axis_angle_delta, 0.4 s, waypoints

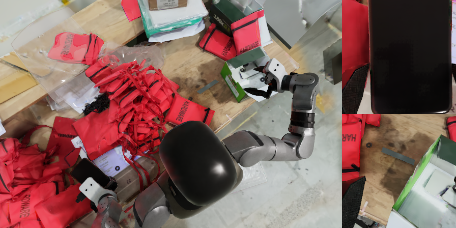R 165 -345 181, 70 40 -59, 48 -88 -2, 82. L 134 297 64, 52 21 -83, 33 -94 -3, 78. Camera 24 53 876, 25 -13 -96, -52 -86 -2

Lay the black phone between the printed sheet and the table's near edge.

right position: 0.0 0.0 0.0
left position: -2.1 -0.9 -0.9; rotation: -0.14 0.50 -0.85 6.4; gripper: 3.7
